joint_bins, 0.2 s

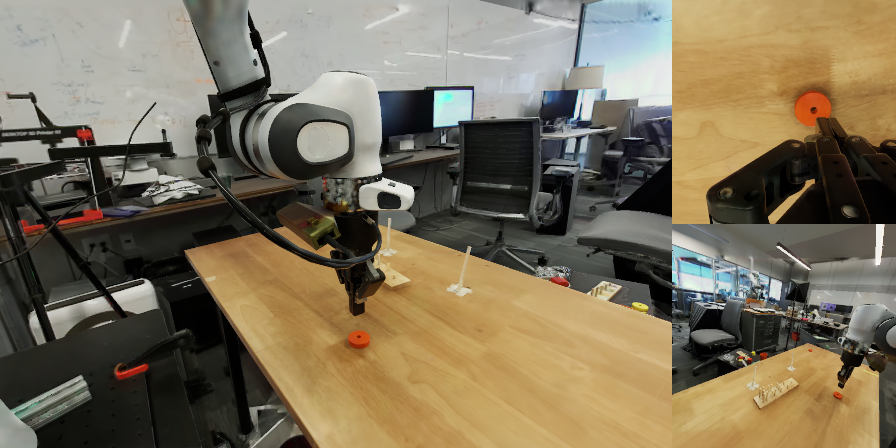R joints 7 20 -2 -142 2 163 7, 468 37 68, 0 0 -100, 8 100 0, 0. Camera 202 -355 360, 49 82 -30, 85 -53 -6

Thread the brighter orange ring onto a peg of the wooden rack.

128 128 128 128 127 128 129 1
